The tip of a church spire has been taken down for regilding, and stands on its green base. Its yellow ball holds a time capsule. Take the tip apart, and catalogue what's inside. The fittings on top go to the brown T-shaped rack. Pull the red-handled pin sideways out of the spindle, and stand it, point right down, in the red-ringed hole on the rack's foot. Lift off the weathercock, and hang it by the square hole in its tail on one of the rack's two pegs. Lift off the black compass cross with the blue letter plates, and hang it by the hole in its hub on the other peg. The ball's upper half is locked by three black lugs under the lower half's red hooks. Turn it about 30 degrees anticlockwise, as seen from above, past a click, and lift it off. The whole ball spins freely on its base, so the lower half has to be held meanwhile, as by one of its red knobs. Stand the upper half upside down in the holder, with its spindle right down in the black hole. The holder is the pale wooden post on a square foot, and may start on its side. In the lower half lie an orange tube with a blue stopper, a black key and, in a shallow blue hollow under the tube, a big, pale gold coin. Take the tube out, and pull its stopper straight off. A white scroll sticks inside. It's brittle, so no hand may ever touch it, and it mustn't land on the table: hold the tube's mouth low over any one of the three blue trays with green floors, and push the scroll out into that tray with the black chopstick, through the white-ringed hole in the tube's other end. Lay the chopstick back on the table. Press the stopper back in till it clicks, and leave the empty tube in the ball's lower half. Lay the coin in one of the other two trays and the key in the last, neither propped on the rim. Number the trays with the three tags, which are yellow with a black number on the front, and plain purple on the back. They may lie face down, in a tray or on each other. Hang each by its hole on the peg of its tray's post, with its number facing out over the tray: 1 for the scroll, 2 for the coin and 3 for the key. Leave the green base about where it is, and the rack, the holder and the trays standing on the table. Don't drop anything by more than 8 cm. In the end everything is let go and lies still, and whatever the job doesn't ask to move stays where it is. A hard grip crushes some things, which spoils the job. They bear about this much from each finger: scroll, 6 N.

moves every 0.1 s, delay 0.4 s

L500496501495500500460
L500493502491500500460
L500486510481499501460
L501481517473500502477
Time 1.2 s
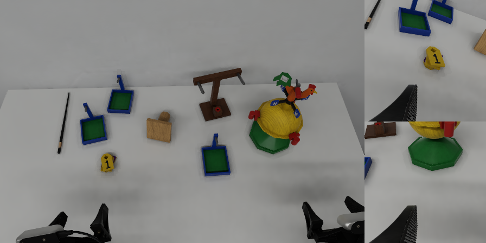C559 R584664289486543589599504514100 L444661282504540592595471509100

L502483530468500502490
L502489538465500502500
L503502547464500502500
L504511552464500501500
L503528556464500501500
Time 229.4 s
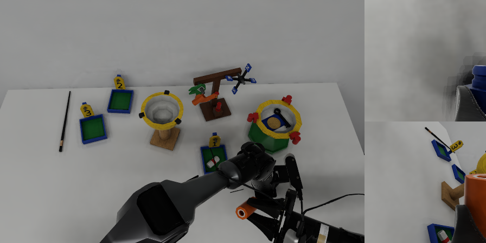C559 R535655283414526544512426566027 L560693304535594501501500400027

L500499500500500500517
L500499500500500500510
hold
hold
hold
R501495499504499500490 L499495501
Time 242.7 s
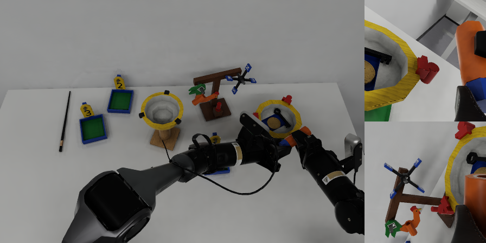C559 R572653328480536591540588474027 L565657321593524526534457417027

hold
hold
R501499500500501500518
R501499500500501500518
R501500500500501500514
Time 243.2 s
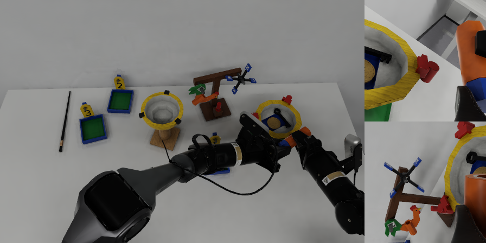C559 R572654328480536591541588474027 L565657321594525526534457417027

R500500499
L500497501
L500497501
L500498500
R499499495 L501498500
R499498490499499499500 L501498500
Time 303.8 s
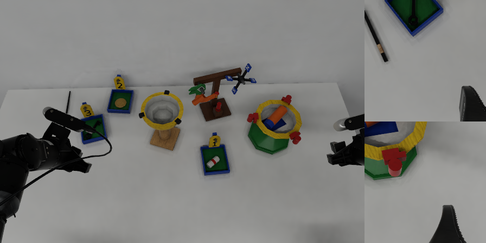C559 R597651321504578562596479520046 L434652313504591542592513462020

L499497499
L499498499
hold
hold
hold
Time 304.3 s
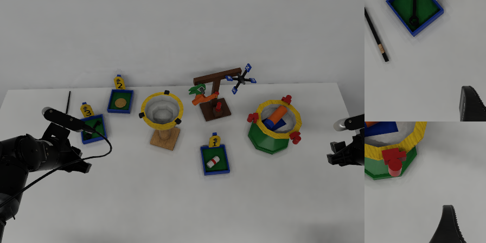C559 R597651321504578562596479520046 L434652312504590543592514463020

hold
hold
hold
hold
hold
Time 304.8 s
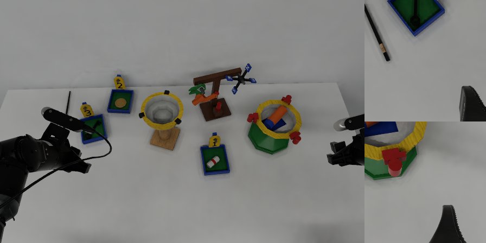C559 R597651321504578562596479520046 L434652312503590543592514463020

hold
hold
hold
hold
hold
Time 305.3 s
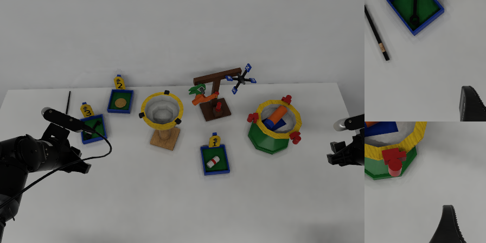C559 R597651321504578562596479520046 L434652312503590543592514463020

done
